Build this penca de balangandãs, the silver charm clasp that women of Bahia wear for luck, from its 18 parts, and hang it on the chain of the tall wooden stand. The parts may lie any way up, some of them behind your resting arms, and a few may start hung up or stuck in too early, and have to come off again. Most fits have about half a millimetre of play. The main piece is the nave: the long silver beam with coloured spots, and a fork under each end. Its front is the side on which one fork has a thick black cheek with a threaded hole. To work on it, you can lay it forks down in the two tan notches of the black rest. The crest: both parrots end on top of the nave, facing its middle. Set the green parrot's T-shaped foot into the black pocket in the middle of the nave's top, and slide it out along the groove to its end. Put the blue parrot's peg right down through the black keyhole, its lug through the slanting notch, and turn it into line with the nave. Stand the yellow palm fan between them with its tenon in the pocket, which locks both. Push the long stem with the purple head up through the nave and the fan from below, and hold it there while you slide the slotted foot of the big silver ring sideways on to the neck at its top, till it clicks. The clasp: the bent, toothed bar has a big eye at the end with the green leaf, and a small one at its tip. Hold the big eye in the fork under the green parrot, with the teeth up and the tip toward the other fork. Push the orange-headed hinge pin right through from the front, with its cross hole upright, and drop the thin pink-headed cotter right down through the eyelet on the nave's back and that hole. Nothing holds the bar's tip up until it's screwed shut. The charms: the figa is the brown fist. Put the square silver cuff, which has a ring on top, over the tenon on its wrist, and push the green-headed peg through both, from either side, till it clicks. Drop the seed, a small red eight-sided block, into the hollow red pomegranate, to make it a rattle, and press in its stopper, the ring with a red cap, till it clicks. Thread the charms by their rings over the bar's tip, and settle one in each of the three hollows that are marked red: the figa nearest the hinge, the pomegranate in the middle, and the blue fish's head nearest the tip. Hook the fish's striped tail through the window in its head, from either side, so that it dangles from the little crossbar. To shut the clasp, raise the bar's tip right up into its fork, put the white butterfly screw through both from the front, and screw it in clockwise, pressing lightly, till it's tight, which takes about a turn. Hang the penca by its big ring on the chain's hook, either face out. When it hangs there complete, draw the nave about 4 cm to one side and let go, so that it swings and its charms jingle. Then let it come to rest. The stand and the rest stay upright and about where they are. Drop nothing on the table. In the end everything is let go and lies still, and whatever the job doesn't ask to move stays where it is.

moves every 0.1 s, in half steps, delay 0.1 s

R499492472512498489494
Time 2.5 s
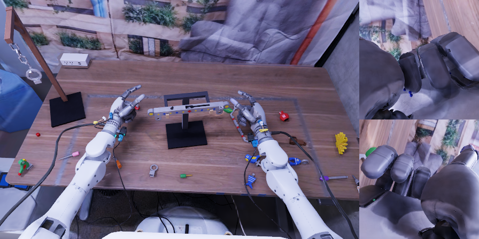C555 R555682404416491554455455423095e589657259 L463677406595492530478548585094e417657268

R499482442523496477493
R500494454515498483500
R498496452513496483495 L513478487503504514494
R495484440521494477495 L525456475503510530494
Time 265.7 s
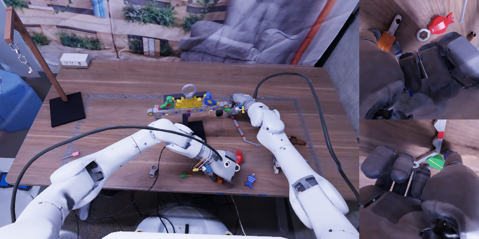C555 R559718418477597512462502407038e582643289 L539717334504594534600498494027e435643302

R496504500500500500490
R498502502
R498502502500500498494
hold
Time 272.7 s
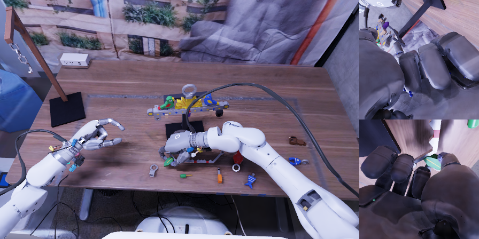C555 R490711349481597485575504434021e587647281 L447672356596528491507506600035e391639257

R494522496 L452512504496490494500e510514490
R494514496 L460510504496492496500
R496510498 L460504504496490494500
R496508498 L460506502496490496500
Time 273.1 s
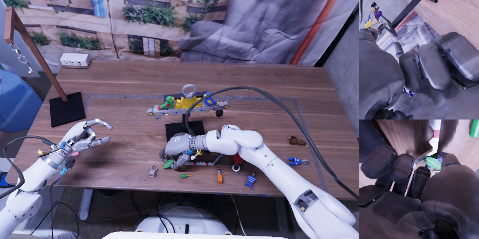C555 R490716348481597485575504434021e586647282 L437673358597523498500509600035e392641256

R496506498 L472508499498494496500
R494504498 L476506499
R494504498 L482504501498496498500
R496504498 L484500503
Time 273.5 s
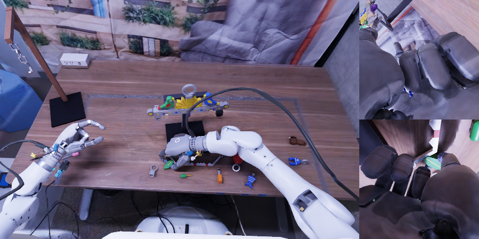C555 R490717348481597485575504433021e586647282 L431674358598520502496510599035e393642255

R496502498 L484502501498496498500
R494502498 L484504501e508510494
R494502498 L484506499498496498500e508510494
R496502498 L488504499
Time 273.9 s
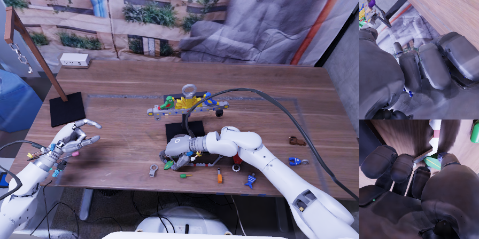C555 R490718348481597485575504433021e585648282 L428674359598519504494511599035e393642255

R496500498 L494504498
R496498498
R496498498
R496498498
R496498498
R496498500
hold
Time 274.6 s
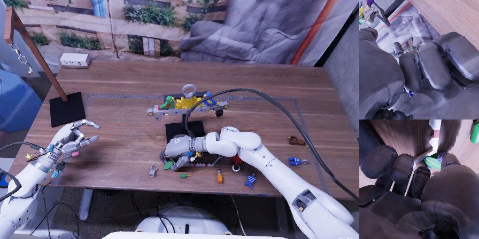C555 R489718348481597485575504434021e585648282 L427674359598519505493511599035e393642254

hold
hold
hold
R500502500500500500514
hold
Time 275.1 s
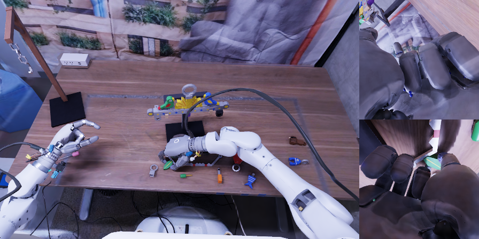C555 R489718348481597485575504434021e585648282 L427674359598519505493512599035e393642254

hold
R500500498500500500493
R500500498500500500492
hold
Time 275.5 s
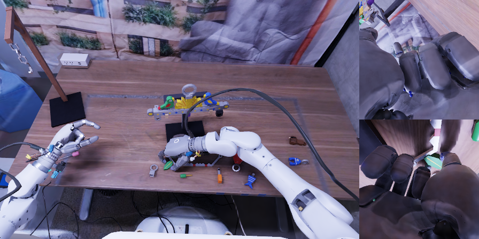C555 R489718348481597485575505434026e585648282 L427674359598519505493512599035e393642254

hold
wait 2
R504500502500500500509
R506500506500500500509
R506500506500500500513
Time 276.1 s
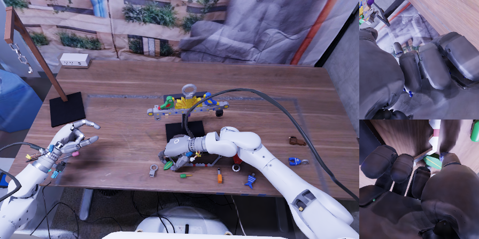C555 R489718348481597485575505434028e585648282 L427674359598519505493512599035e393642254

R506500506500500500510
R508488506500500500505 L530498497506510508500
R510476506 L560496495513518515500
R506472508 L560492497513518513500
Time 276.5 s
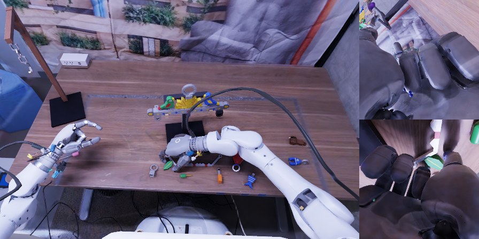C555 R491717348481597484575504434038e586647282 L430675358597523501497509600035e393642255

R515454511502502500500 L560490495515518513500
R527438513502504498500 L570492489517522517500
R523448513 L554490494513516511500
R538468502504508494500 L544488494512514509500e512510509
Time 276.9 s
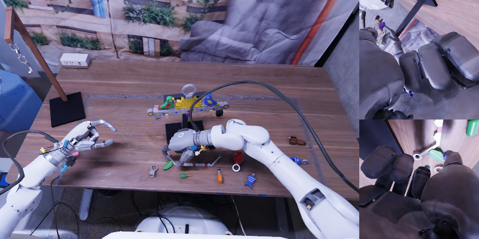C555 R494708350482597485574504433038e590645281 L442674356594534491509500600035e394643259

R558476495504514490500 L545496486513516511500e514512509
R572474493505516488500 L547490488517516511500
R542482494504510494500 L530490495510510506500
R542484494504510494500 L530490493512510505500
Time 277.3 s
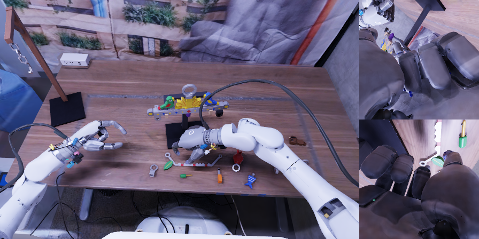C555 R505704350488599489568501427038e598644275 L450674353589542485520494598035e396644261

R556484495504514490500 L537498484514514509500
R574480497503516488500 L543496482517516511500
R546484496502510492500 L528494493510510508500
R546488500504510492500 L528494489512510507500
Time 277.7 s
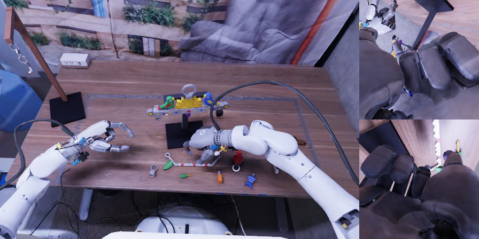C555 R516701349494599492562498421038e605641268 L457674350585549481529488595035e397644263

R556486499506514490500 L533498482514514509500e514512505
R576486501505516486500 L539496478517516511500e516514507
R546490500502510492500 L526492491512508505500
R546492504504510492500 L524494489512510505500
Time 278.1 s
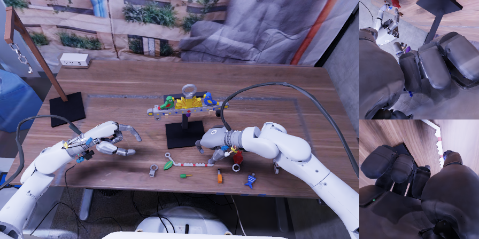C555 R526699349500600495555496417038e610638263 L462675346580557478537483591035e399646264

R560490505504514490500 L529506479514514509500
R576490507505518486500 L535504476519516511500
R548492504504512492500 L524496489512510505500
R546496504502510492500 L520496489512510505500
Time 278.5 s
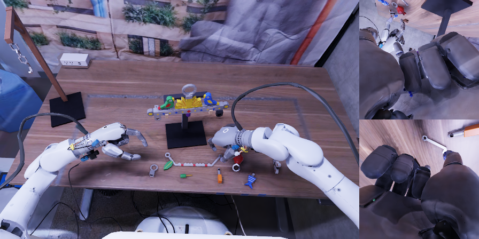C555 R538697350507600497545494411038e615634258 L468676342574564477547477585035e400647265

R560496507504514490500 L523504481514514509500
R575494513505516486500 L529506477518516509500
R546496506504510492500 L519500487512510505500
R546496508502510492500 L518500489512510505500
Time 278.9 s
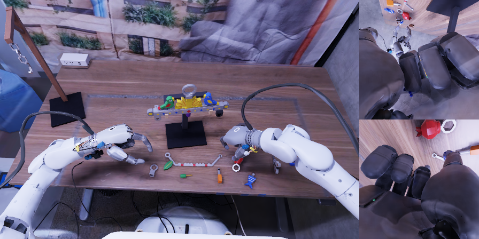C555 R550696351514599498537493407038e618630255 L472678338568570477555472579035e402647267

R561498511504514490500 L519506483514514509500
R575498517505518486500 L525508477519516511500
R546498508504510492500 L517502487512510505500
R544500508502510492500 L513502487512512505500e467462522
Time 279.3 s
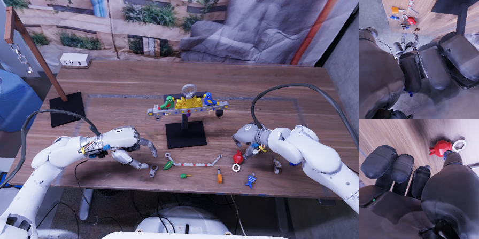C555 R561696353521598499528493404038e620627252 L476680335562576478563469571035e402647268

R559500515504514490500 L511514481515516511500e463456528
R575502519505516486500 L511518475517518513500
R551502512504510492500 L509510484512512507500
R549504512502512492500e496510492 L509508486512512507500
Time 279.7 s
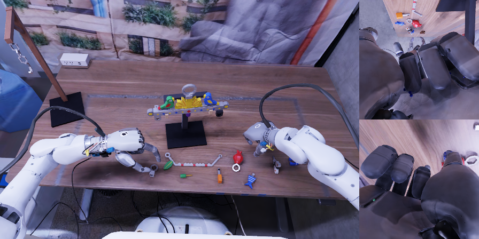C555 R572696356528596499519494402038e622625251 L478682331555581481571467562035e397641272

R561506519504514490500e494514494 L509512484514514509500
R571508523503518488500 L511514481517518511500
R547504514502512492500 L507508488510512508500
R545506516502510494500 L506508490512512507500
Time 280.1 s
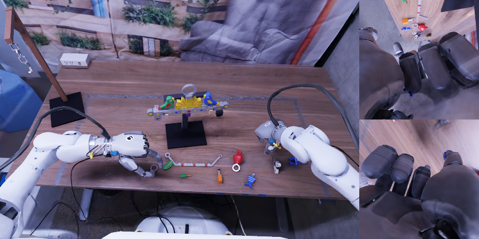C555 R582697359535594498510494401038e621626250 L479685328549586483577466553035e396639273

R557508523504514490500 L505516488514514509500e492486510
R571512527505518488500 L507516486516516509500e493484512
R541508516504510494500 L504508492512512507500
R543510518502510494500 L504510492512512507500
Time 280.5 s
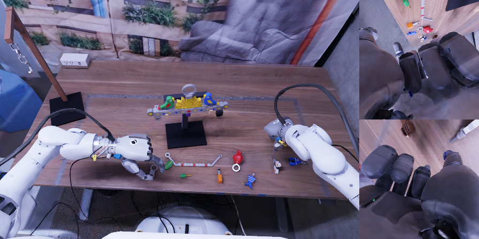C555 R594699363541591497500496400038e620627251 L480688326542590488584466542035e395637275

R555512528504512490500 L502516492514514509500
R567516531503516488500 L504514490516516509500e491480514
R541512520502510494500 L504504496512510505500e485472515
R541512522502510494500 L498512496512512509500
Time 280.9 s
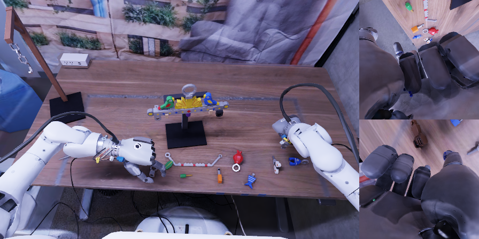C555 R605701367547588495492499400038e619629253 L481691324536593493589467532035e395636277

R553514530504512490500 L494522496515514511500
R566518533503516488500 L500518496517516511500
R539512520502510494500 L504506498510512506500e489472517
R539522516502508496500 L502506502512512507500e485464523
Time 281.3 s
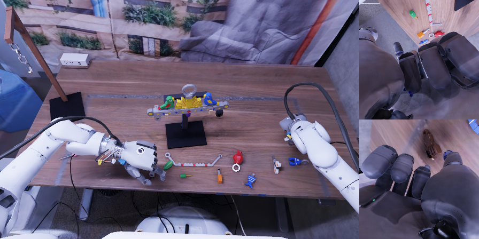C555 R615704372552585493484501401038e617632256 L480695323530596499593471521035e394633279

R549532518504508494500 L488520503517516515500
R557540513502510494500 L490520502517516513500
R530524507500506496500 L492518508521518513500
R512508503 L493522512525522517500e497470528
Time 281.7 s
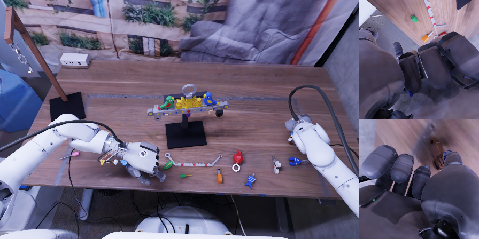C555 R623710374555583491479503402038e615634259 L478699324521597507597478509035e392629282

R500498504 L493518520527524519500e498464534
L483518527527524521500
L484512535527522521500
L490506535525520519500
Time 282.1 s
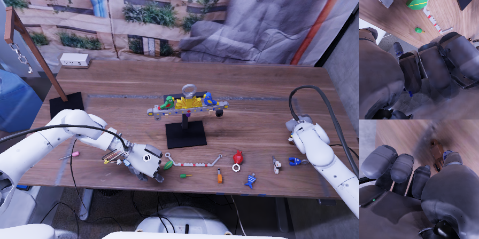C555 R624710375555583491478504402038e614635259 L475704329510597522599492492035e392624287

L497502524517514511500e503472528
L499506518508508506500e501474524
L493514516506506506500
L493516516506504506500
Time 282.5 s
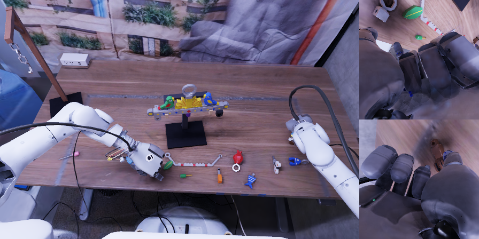C555 R624710375555583491478504402038e614635259 L473705333505595531599500483035e393621291

L499512512504504504500
L499510512e505488516
L501510512502502504500e503484516
L497510512504504504500
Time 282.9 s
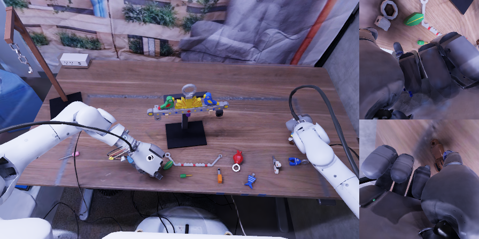C555 R624710375555583491478504402038e614635259 L473708335504594533598503481035e394620293

L496510510504504504500
L498506506
hold
hold
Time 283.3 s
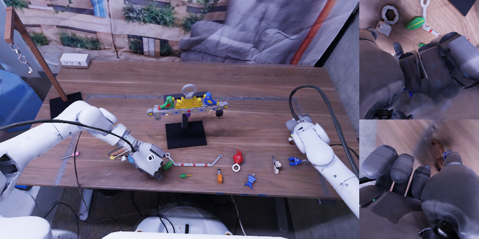C555 R624710375555583491478504402038e614635259 L473709337503594535598505479035e395619294

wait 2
R508514498500500500494 L500514506498498498500
R516526497498502500494 L503526512498496494500
R518530495 L502532510498494494500
R512520497498500498500 L502526502496496496500
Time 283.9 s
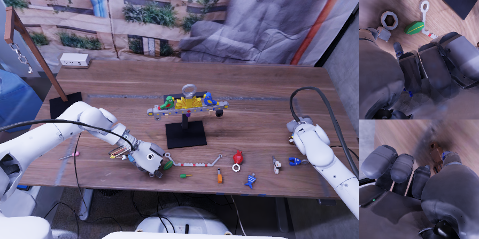C555 R626713374555583490478503403034e614635259 L473712339504594535598502481035e396620295

R510514500 L502522500
R508514500 L502518504
R508514498 L502516504
R508512498 L502514504
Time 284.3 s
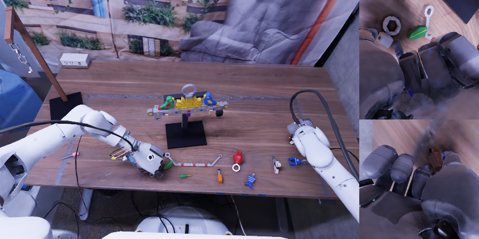C555 R628716374556582489478503403034e613636260 L473716340505594533598501482035e397622295

R504510498500500500492 L502510500500500500490
R498508500498500500492 L502508496500500500490
R496508500498500502491 L502506494500500500489
R496504502500500502495 L502506492500500500494e496492502
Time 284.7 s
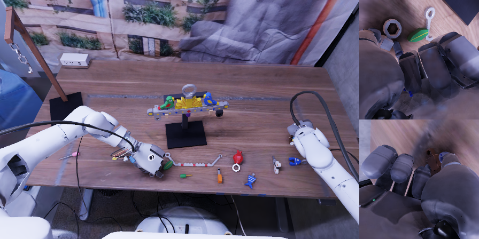C555 R629718374556582489478502403024e613637260 L473718340505594534598501482025e398623296

R498502502502500500493 L502504494500500500493e496492502
R498502502 L498502496
R500504500500500500486 L498500498500500500483
R500504498500500500487 L500500498500500500485
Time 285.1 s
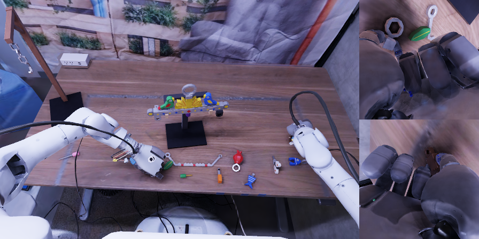C555 R628718375556582490478503403015e612637260 L473718339505594534598501482016e398622296

R500504498500500500488 L500500500500500500486
R498504498498500500488 L500500500500500500486
R498504498 L500500500500500500486
R498504498
R500502496
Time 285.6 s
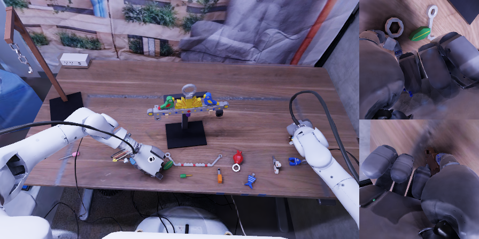C555 R628718375556582489478502403015e612637261 L473718339505594534598501482016e398622296

R500502496
R498502498
R498502498
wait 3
R500484498
R500468498
R496440502506500500490
R492418508510498498490
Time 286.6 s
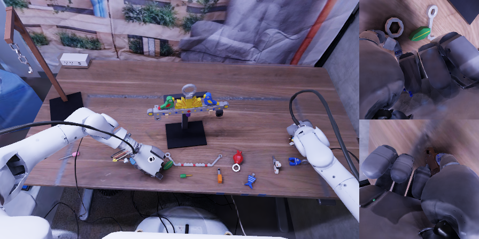C555 R628716373555582487478500402015e614635260 L473718339505594534598501482016e398622296

R494430508510498498490
R474446501518494495490
R452452492526490491490
R443464487524488493490
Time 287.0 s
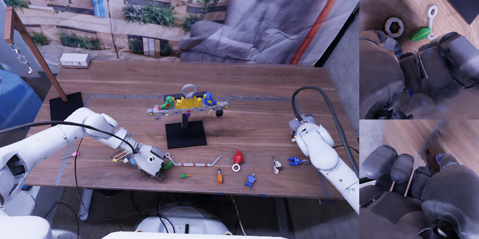C555 R624704372558581496481509402015e617632255 L473718339505594534598501482016e398622296

R443468485524488493490
R443460487528486491490
R445466486524486493490
R443470483522486491490
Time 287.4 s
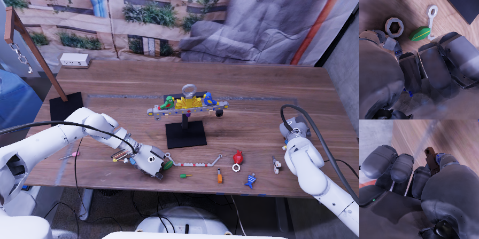C555 R612698369562577515490526404015e618633246 L473718339505594534598501482016e398622296

R439466483526484489490
R443474487522484493490
R445478482520484493490
R441468485526482491490
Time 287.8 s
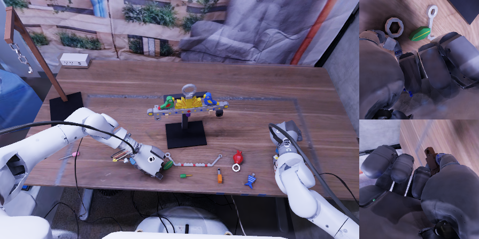C555 R602693366565569532502540408015e617634240 L473718339505594534598501482016e398622296

R445476486522486493490
R445482482520484493490
R439470485524480491490
R453478486518484493490
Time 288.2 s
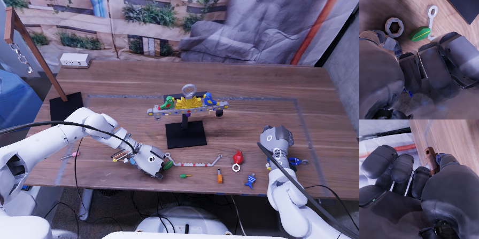C555 R590689363564559550516553417015e616636235 L473718339505594534598501482016e398622296

R451480484520484491490 L500484500
R443470485526480489490e483520475 L500470500
R455484486518484493490 L500470504
R463486488516486493490 L502454506504500498490
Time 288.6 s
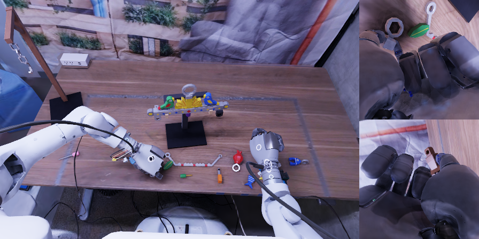C555 R579685360560547565530562427015e614639231 L473716338505594533598501482016e397621295

R456476490520482489490 L502434504504500496490
R453478488518482491490 L502430508506502496490
R457482488518484491490 L505430512514502493490
R458478490520482491490 L512426509520502489490
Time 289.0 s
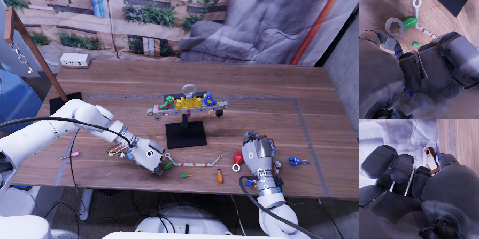C555 R571682357554536576542567439015e612641229 L474704339508593535598499482016e393616294

R455482488518482491490 L514424507521504485490e463458468
R474484493512488493490 L506452502514502491490
R470482493514488493490 L506450502514502491490
R460476492518482491490 L514438503519504485490
